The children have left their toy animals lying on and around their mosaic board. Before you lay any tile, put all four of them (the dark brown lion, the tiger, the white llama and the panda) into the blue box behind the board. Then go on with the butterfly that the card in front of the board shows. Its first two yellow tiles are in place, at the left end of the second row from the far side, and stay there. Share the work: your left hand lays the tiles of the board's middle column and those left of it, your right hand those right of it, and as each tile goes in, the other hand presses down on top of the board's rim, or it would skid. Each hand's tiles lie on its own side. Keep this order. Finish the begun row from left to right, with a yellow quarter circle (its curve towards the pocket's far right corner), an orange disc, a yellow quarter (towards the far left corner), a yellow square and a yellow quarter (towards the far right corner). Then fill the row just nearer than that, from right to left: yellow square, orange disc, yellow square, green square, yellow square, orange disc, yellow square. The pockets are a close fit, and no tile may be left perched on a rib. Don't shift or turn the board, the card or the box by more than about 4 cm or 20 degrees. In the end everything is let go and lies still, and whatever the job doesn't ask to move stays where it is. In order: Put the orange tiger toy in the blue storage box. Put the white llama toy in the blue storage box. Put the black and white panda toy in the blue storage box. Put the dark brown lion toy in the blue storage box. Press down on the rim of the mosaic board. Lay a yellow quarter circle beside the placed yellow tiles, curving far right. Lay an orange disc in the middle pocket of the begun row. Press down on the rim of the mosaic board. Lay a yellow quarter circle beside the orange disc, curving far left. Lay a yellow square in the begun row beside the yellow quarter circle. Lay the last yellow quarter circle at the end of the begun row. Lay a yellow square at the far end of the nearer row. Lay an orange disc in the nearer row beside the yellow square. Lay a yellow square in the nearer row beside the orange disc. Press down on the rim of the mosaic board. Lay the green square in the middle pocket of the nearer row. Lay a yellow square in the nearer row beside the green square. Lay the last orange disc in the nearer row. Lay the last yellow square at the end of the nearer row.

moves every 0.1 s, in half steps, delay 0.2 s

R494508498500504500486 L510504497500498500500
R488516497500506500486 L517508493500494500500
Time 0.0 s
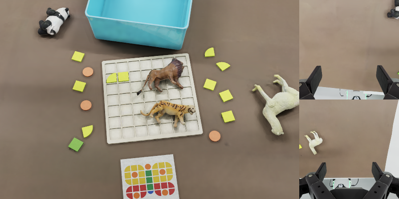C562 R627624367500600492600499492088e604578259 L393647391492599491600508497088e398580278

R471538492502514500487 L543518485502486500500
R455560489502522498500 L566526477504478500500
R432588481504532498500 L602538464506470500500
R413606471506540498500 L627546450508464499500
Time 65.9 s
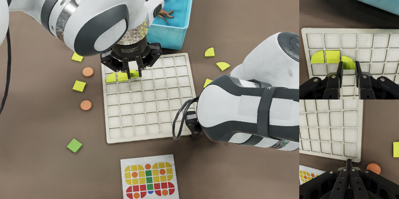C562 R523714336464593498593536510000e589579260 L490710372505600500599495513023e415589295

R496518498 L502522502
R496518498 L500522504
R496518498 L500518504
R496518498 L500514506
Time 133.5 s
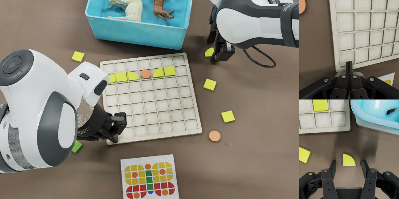C562 R538716392486599499493500600054e603600300 L480715333536593504593464510000e409578260

R498502502500500502460 L503518488
R498502500498500500462 L503518488
R498502500498500500476 L503518488
R498500500498500500477 L503518488
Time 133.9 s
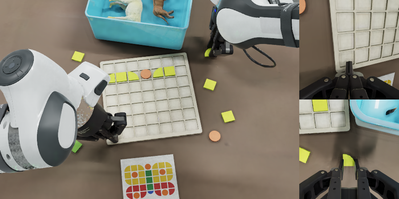C562 R538716393486599499493500600023e603600300 L480715333536593504593464510000e409578260

R498496500498500500477 L503518488
R498492500 L503518488
R498482500 L503518488
R498472498498502500490 L503518488
R491462491494516498490 L503518488
R488454481492528495490 L503518488
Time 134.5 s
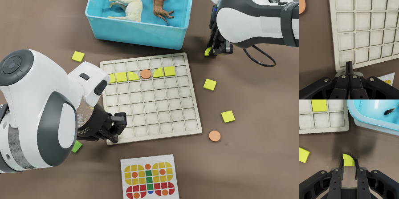C562 R537715393485599500494499600023e602600300 L480715333536593504593464510000e409578260

R480448469487548491490 L503518488
R473446462485564487490 L503518488
R464452453483584481490 L503518488
R460460449480600477490 L503518488
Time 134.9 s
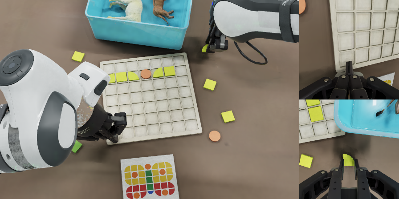C562 R535711392486599499510503600023e601599299 L480715333536593504593464510000e409578260

R456468445482612473490 L503518488
R454474445484618471490 L503518488
R456480449488616473490 L503518488
R460486453490610473490 L503518488
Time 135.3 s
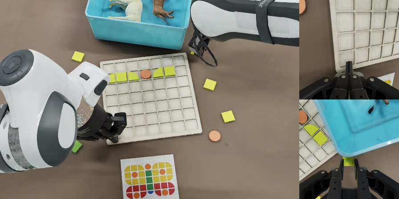C562 R527707385496600494564507576023e592598297 L480715333536593504593464510000e409578260

R469492460492594477490 L503518488
R475500466494582480490 L503518488
R482508475495560486490 L503518488
R487516483495544490490 L503518488
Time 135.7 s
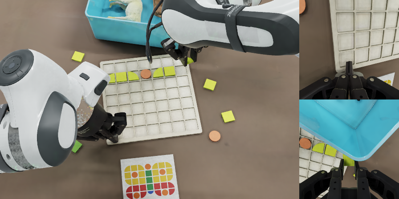C562 R521707379504600491592499539023e585598295 L480715333536593504593464510000e409578260

R493518488496526494490 L503518488
R496520494496514496490 L503518488
R496516496496508498490 L503518488
R496512498496504498490 L503518488
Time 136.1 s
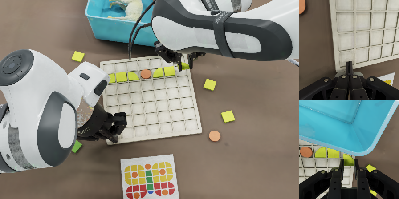C562 R520709377508599490598494518023e583599295 L480715333536593504593464510000e409578260

R494506498 L503518488
R494502500 L503518488
R492500501 L503518488
R494500500 L503518488
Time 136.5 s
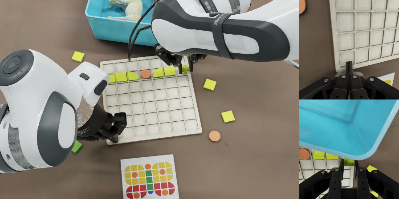C562 R520711376508599489598494517023e582599296 L480715333536593504593464510000e409578260

R494502500 L503518488
R496502498 L503518488
L503518488
L503518488
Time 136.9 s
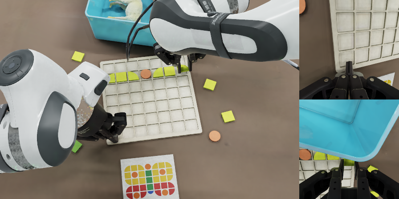C562 R519711377508599489598494516023e582600296 L480715333536593504593464510000e409578260

L503518488
L503518488
L503518488
L503518488
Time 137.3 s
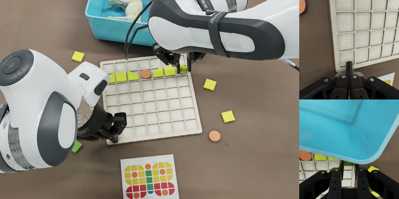C562 R519711377508599488599494516023e581600297 L480715333536593504593464510000e409578260

L503518488
L503518488
R502502498 L503518488
R502506498 L503518488
R502512498 L503518488
R502516498 L503518488
R502520498 L503518488
R502520500 L505518488
R500520500 L503518488
R500516502 L503518488
R498512502 L503518488
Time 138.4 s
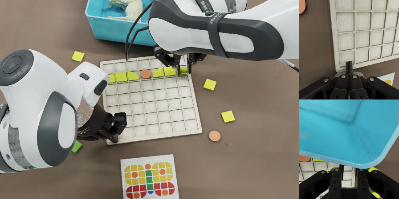C562 R519713376508599486599494516023e581601297 L480715333536593504593464510000e409578260

R498510504 L503518488
R498510504 L503518488
R498510504 L503518488
R500508502 L503518488
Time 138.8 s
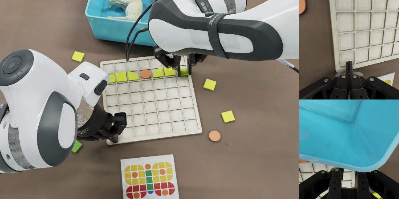C562 R519713376508599486599494516023e581601297 L480715333536593504593464510000e409578260

R502508500 L503518488
R502508498 L503518488
R504508498 L503518488
R504508498 L503518488
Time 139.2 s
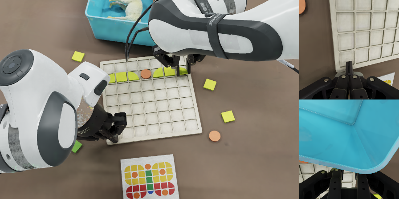C562 R519714377508599487599494516023e581601297 L480715333536593504593464510000e409578260

R504508498 L503518488
R504508498 L503518488
R504508498 L503518488
R504508498 L503518488
R504506498 L503518488
R496506496 L503518488
R490504495 L503518488
R483502493 L503518488
R477502492 L503518488
R479502492 L503518488
R483502493 L503518488
R488500499 L503518488
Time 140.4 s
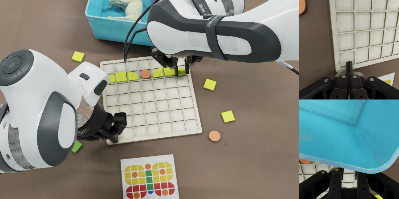C562 R518714376508599488599494516023e581601297 L480715333536593504593464510000e409578260

R492500507 L503518488
R497498512 L503518488
R501498518 L503518488
R501498518 L503518488
R499498518 L503518488
R499500512 L503518488
R498502504 L503518488
R498502504 L503518488
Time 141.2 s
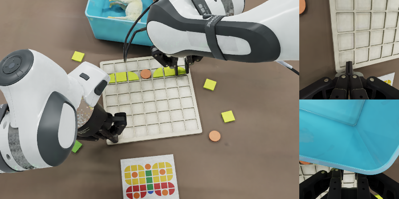C562 R518714377508599488599494515023e580601297 L480715333536593504593464510000e409578260

R498502504 L503518488
R498502504 L503518488
R498502504 L503518488
R498502504 L503518488
R498502504 L503518488
R498502504 L503518488
R498502504 L503518488
R498502504 L503518488
L503518488
L503518488
L503518488
L503518488
R500502504 L503518488
R501500508 L503518488
R501500510 L503518488
R501498514 L503518488
R503498512 L503518488
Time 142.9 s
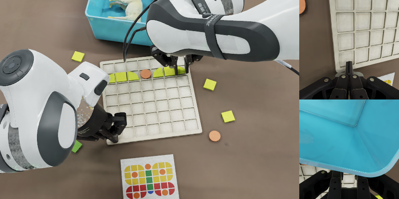C562 R518714377508599488599494515023e580602298 L480715333536593504593464510000e409578260

R503500510 L503518488
R502500504 L503518488
R500502498 L503518488
R500502498 L503518488
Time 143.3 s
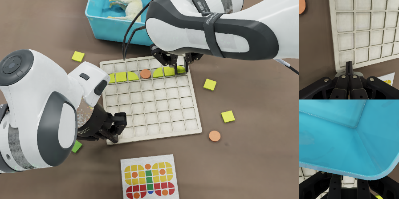C562 R518714378508599488599494515023e580602298 L480715333536593504593464510000e409578260

L503518488
L503518488
L503518488
L503518488
L503518488
L503518488
L503518488
L503518488
L503518488
L503518488
L503518488
L503518488
R500502498500500502514 L503518488
R500502498500500502508 L503518488
R500500498500500502508 L503518488
R500498498 L503518488
R502492498 L503518488
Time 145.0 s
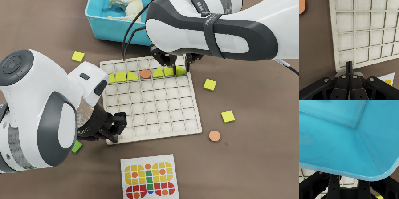C562 R518714378508599488599494516031e580602298 L480715333536593504593464510000e409578260

R504488498 L503518488
R504476500 L503518488
R504466500 L503518488
R509454491502500502500 L503518488
R517444483504498502500 L503518488
R535438461508496505500 L503518488
R556434440515496507500 L503518488
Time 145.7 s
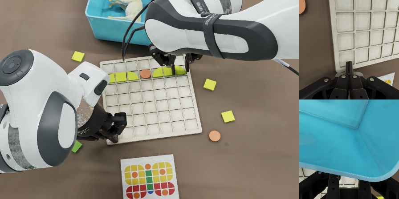C562 R517714378508599488599494516031e581601297 L480715333536593504593464510000e409578260

R585442405523494510500 L503518488
R611450375527492512500 L503518488
R629466354531492512523 L503518488
R642480345533492509523 L503518488
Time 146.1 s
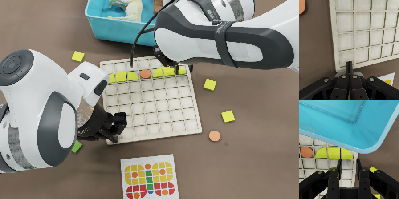C562 R521710373502600497598499521031e584593288 L480715333536593504593464510000e409578260

R633494355531494506522 L503518488
R621502372526496504510 L503518488
R593508405520500502500 L503518488
R571510434516502503500 L503518488
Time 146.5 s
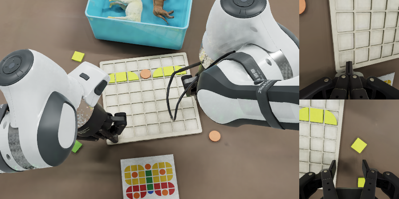C562 R535712355496599511596501527054e590582269 L480715333536593504593464510000e409578260

R549508462510504501500 L503518488
R535506481506504502500 L505518488
R527500492 L503518488
R524496496 L503518488
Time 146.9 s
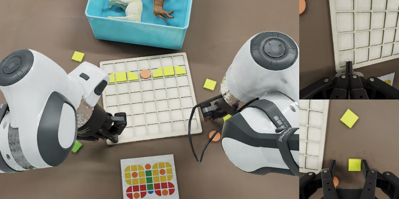C562 R541716347495599516596500528054e591579260 L480715333536593504593464510000e409578260

R522494498 L503518488
R520494498 L503518488
R520492498 L503518488
R520492498 L503518488
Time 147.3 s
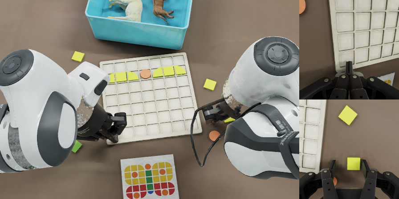C562 R542716347495598517596501528054e591579260 L480715333536593504593464510000e409578260

R520492498 L503518488
R520492498 L503518488
R518492499 L503518488
R514490497 L503518488
R510490495 L503518488
R506490494 L503518488
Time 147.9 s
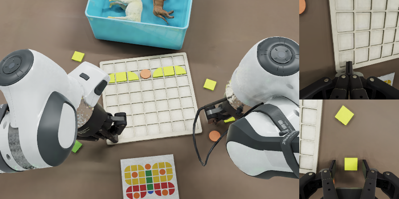C562 R543717348495598517596501526054e591579260 L480715333536593504593464510000e409578260

R504490496 L503518488
R502492498 L503518488
R500496500 L503518488
L503518488
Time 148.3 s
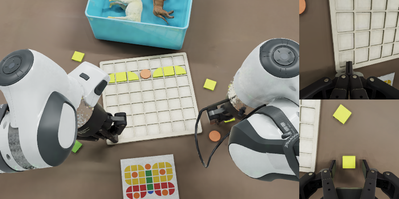C562 R544716347495598518596500526054e591578258 L480715333536593504593464510000e409578260

L503518488
L503518488
L503518488
L503518488
L503518488
L503518488
L503518488
L503518488
R498504500 L503518488
R498506500 L503518488
R496506500 L503518488
R496506502 L503518488
R496506502 L503518488
R496506502 L503518488
R496506502 L503518488
R496506502 L503518488
R496504502 L503518488
R496502504 L503518488
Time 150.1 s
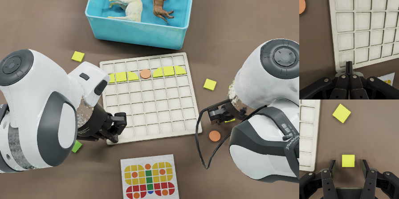C562 R545716347496598518596500526054e591578258 L480715333536593504593464510000e409578260

R496500504 L503518488
R496498506 L503518488
R498498504 L503518488
L503518488
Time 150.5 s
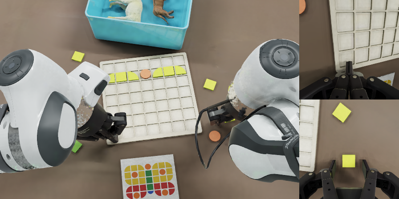C562 R544716347495598518597500526054e591578258 L480715333536593504593464510000e409578260

L503518488
L503518488
L503518488
R500500500500500500460 L503518488
R500498500500500500460 L503518488
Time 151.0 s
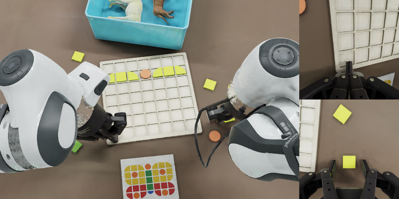C562 R544716347495598518597500526054e591578259 L480715333536593504593464510000e409578260

R500498500500500500460 L503518488
R500498500500500500462 L503518488
R502498500500500500476 L503518488
R502498498500500500477 L503518488
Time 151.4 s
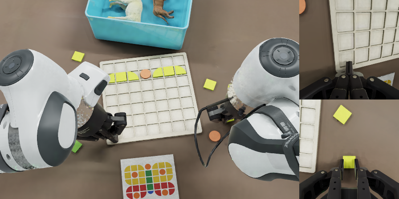C562 R544716347495598518597500526024e591578259 L480715333536593504593464510000e409578260

R502494498500500500477 L503518488
R502490498 L503518488
R500480500 L503518488
R498468502 L503518488
R485458511494502500490 L503518488
R473448520488504501490 L503518488
R447444538480506502490 L503518488
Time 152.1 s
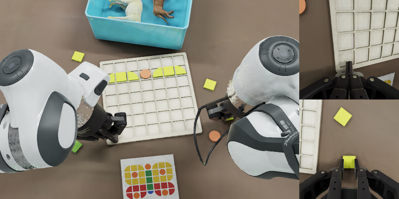C562 R543715348495598518597500525024e591578259 L480715333536593504593464510000e409578260

R424444556472508504490 L503518488
R401462572464510507490 L503518488
R382484585459514509490 L503518488
R384512585459514509490 L503518488
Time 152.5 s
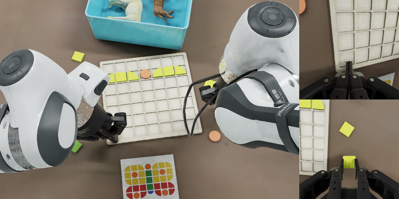C562 R537705355496600509598502520024e590580264 L480715333536593504593464510000e409578260

R388530581461514509490 L503518488
R413540563468512506490 L503518488
R433538547476508504490 L503518488
R458528525486504501490 L503518488
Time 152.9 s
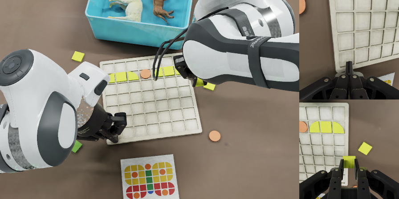C562 R525705365493600494599507514024e588586279 L480715333536593504593464510000e409578260

R475518512492502501490 L503518488
R486504501 L503518488
R492496497 L503518488
R494490494 L503518488
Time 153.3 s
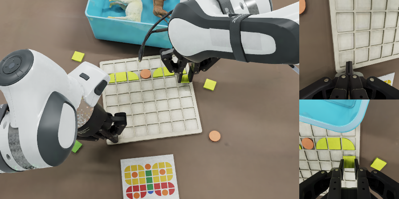C562 R519712370491599486599511510024e586594291 L480715333536593504593464510000e409578260

R494490494 L503518488
R494490496 L503518488
R496490496 L503518488
R496490496 L503518488
R498492496 L503518488
R500494498 L503518488
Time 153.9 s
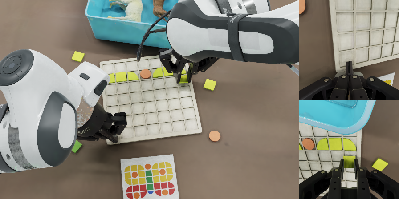C562 R518712370491599485599510510024e586594291 L480715333536593504593464510000e409578260

R502496498 L503518488
R504498498 L503518488
R504498498 L503518488
R502498498 L503518488
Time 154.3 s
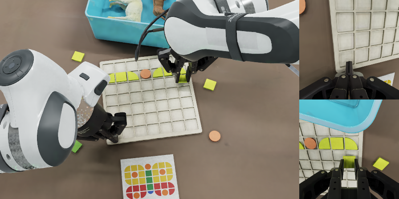C562 R518711370492599485599510510024e585594291 L480715333536593504593464510000e409578260

R502498498 L503518488
R502498498 L503518488
R502498498 L503518488
R502498498 L503518488
R502498498 L503518488
R502498498 L503518488
R502500498 L503518488
R502502498 L503518488
R502508498 L503518488
R502512498 L503518488
R502516498 L503518488
R502522498 L503518488
R500522498 L503518488
R498524498 L503518488
R496522500 L503518488
R494520502 L503518488
R494518504 L503518488
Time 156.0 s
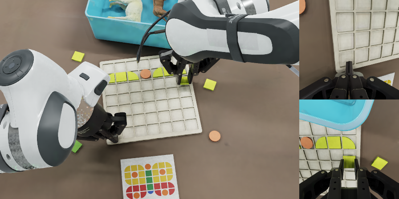C562 R519712369492598484599509510024e585594291 L480715333536593504593464510000e409578260

R492518507 L503518488
R492516507 L503518488
R494514506 L503518488
R496510506 L503518488
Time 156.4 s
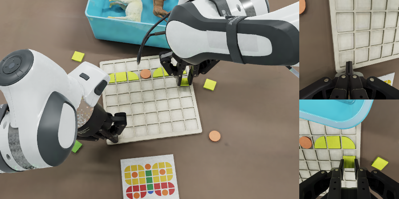C562 R519713369492599485599510510024e585595291 L480715333536593504593464510000e409578260

R496508506 L503518488
R498508504 L503518488
R498508504 L503518488
R498508504 L503518488
R498506504 L503518488
R498506504 L503518488
R498506504 L503518488
R498506504 L505518488
R498506504 L503518488
R498506504 L503518488
R505506508 L503518488
R511506509 L503518488
R517506513 L503518488
R523506514 L503518488
R523506512 L503518488
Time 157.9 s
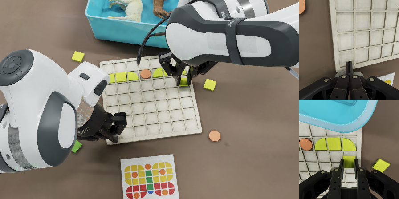C562 R519714369491599486599510509024e585595292 L480715333536593504593464510000e409578260

R519504511 L503518488
R515502511 L503518488
R511500515 L503518488
R510498519 L503518488
R506498524 L503518488
R508498519 L503518488
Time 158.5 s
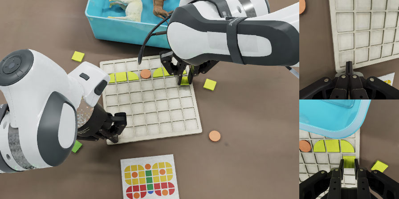C562 R519714371491599486599510509024e585595292 L480714333536593505593464510000e409578260

R507498515 L503518488
R506498506 L503518488
R504500500 L503518488
L503518488
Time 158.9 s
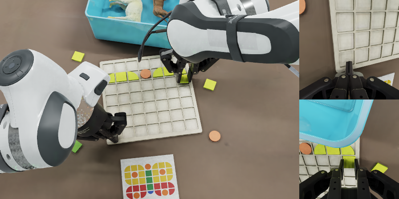C562 R519714372491599486599510509024e585595293 L480714333536593505593464510000e409578260

L503518488
L503518488
L503518488
L503518488
L503518488
L503518488
L503518488
L503518488
L503518488
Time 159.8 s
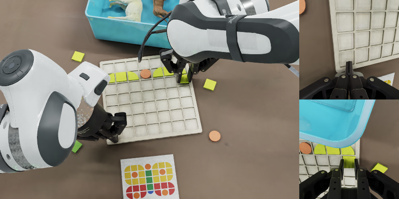C562 R519714372491599486599510510024e585596293 L480714333536593505593464510000e409578260

L503518488
L503518488
L503518488
L503518488
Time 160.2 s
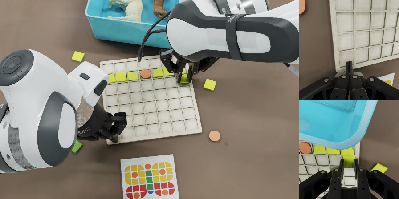C562 R519714372491599485599510510024e585596293 L480714333536593505593464510000e409578260

R504500500500500500514 L503518488
R502500500500500500508 L503518488
R502498500500500500508 L503518488
L503518488
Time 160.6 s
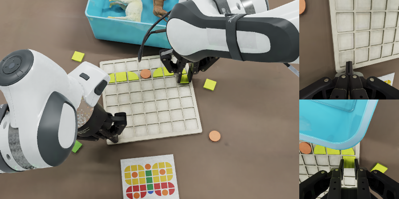C562 R519714372492599485599510510029e585596293 L480714333536593505593464510000e409578260

R496492498 L503518488
R492488497 L503518488
R492478497 L503518488
R492468497 L503518488
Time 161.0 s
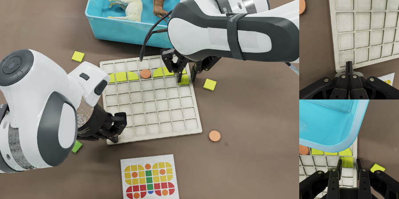C562 R520714372492599485599509510031e586596293 L480714333536593505593464510000e409578260

R495456488504502500500 L503518488
R498444480506504500500 L503518488
R511440455512508497500 L503518488
R523436428518514495500 L503518488
R542444390527520490500 L503518488
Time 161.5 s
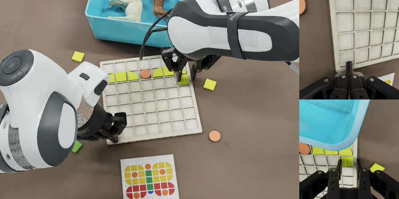C562 R520713372492599486599509510031e586594291 L480715333536593505593464510000e409578260

R555454361535526489500 L503518488
R570470342541528487500 L503518488
R579484333543530487500 L503518488
R577494352541528489500 L503518488
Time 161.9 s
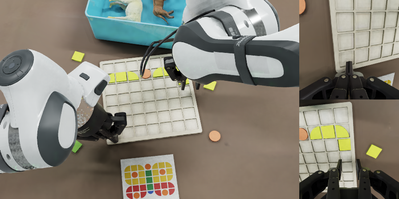C562 R524709359496600496600504502031e587586278 L480715333536593505593464510000e409578260

R570500372538526493500 L503518488
R555500409530520498500 L503518488
R541500439524516500500 L503518488
R525496466518510501500 L503518488
